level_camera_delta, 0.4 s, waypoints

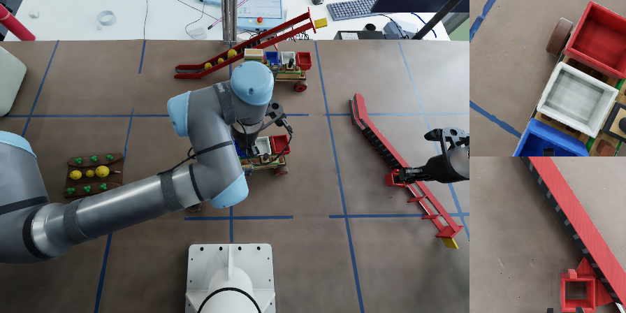R 553 615 134, -1 100 1, 100 1 -5, 25. L 34 593 232, 0 100 0, 51 0 -86, 1. Camera 699, 1 95 32, 100 -1 0

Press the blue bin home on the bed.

R500501500500500500499 L500504500500500500499
